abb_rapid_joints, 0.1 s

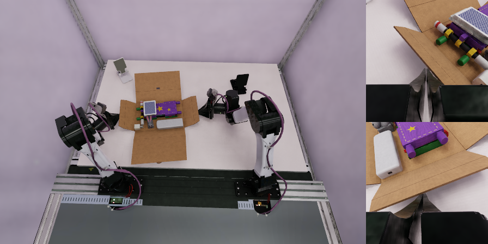R joints 16 126 56 48 -63 -8, 388 -39 32, 15 98 -16, 97 -18 -18, 0. L joints 37 110 26 65 69 9, 348 375 46, 83 -54 -12, -52 -84 15, 0. Camera -187 29 930, 49 1 -87, 3 -100 0
T_ROB_R: MoveAbsJ [15.9,125.6,56.0,48.4,-63.4,-8.0], vmax, fine, tool0;
T_ROB_R: g_MoveTo 0.0;
T_ROB_L: MoveAbsJ [36.8,110.1,26.4,64.6,69.4,8.6], vmax, fine, tool0;
T_ROB_L: g_MoveTo 0.0;

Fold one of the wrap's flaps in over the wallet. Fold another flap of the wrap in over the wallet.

T_ROB_R: MoveAbsJ [18.3,122.7,59.5,49.6,-62.9,-7.7], vmax, fine, tool0;
T_ROB_L: MoveAbsJ [32.9,103.7,25.1,64.3,68.4,8.0], vmax, fine, tool0;
